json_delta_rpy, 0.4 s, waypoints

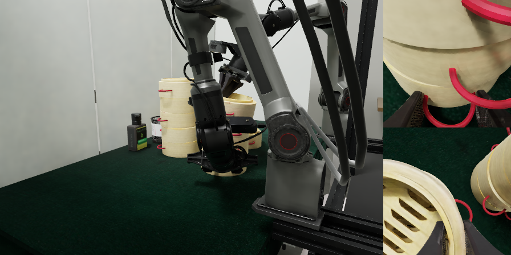R 259 50 203, 38 33 -86, 79 -60 11, 14. L 197 156 32, 33 -76 -56, -91 -41 1, 43. Camera -106 773 289, 53 -82 -22, -84 -54 0

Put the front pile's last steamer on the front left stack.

{"right": {"position": {"x": 17.4, "y": 1.3, "z": -5.7}, "rotation": {"roll": -1.4, "pitch": 1.5, "yaw": 0.1}, "grip": 0.00}, "left": {"position": {"x": -0.7, "y": 0.9, "z": -1.9}, "rotation": {"roll": 0.9, "pitch": 0.0, "yaw": 0.1}, "grip": 0.00}}
